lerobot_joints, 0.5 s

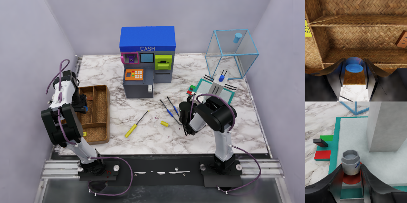R joints 35 117 30 72 67 12, 373 -228 47, 83 -54 -11, -54 -84 3, 27. L joints 18 98 75 -63 -13 -78, 295 409 102, -3 25 -97, 99 11 0, 31. Camera -160 21 979, 49 1 -87, 0 -100 -1
{"right_j1.pos": 34.6, "right_j2.pos": 116.9, "right_j3.pos": 30.4, "right_j4.pos": 71.9, "right_j5.pos": 66.6, "right_j6.pos": 12.3, "right_grip.pos": 33, "left_j1.pos": 17.7, "left_j2.pos": 98.1, "left_j3.pos": 75.0, "left_j4.pos": -63.3, "left_j5.pos": -13.2, "left_j6.pos": -78.2, "left_grip.pos": 37}

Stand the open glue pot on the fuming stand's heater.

{"right_j1.pos": 34.7, "right_j2.pos": 118.1, "right_j3.pos": 30.1, "right_j4.pos": 75.2, "right_j5.pos": 66.6, "right_j6.pos": 12.2, "right_grip.pos": 0, "left_j1.pos": 17.7, "left_j2.pos": 98.1, "left_j3.pos": 75.1, "left_j4.pos": -63.3, "left_j5.pos": -13.2, "left_j6.pos": -78.2, "left_grip.pos": 0}
